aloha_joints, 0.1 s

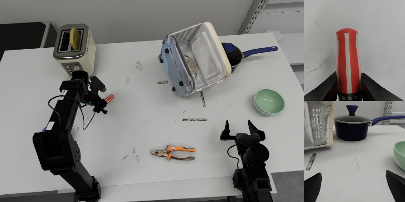R joints -1 3 1 -10 4 -3, 236 -330 78, 98 -13 -17, -12 -99 5, 88. L joints 2 101 81 -55 18 53, 382 266 70, 23 -31 -92, -79 -62 2, 28. Camera -41 53 857, 47 -2 -88, -7 -100 -2
[0.030, 1.764, 1.417, -0.954, 0.322, 0.927, 0.31, -0.020, 0.051, 0.023, -0.169, 0.073, -0.045, 1.00]

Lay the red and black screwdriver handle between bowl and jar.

[0.135, 1.787, 1.426, -0.980, 0.335, 0.979, 0.11, -0.020, 0.051, 0.023, -0.169, 0.073, -0.045, 1.00]
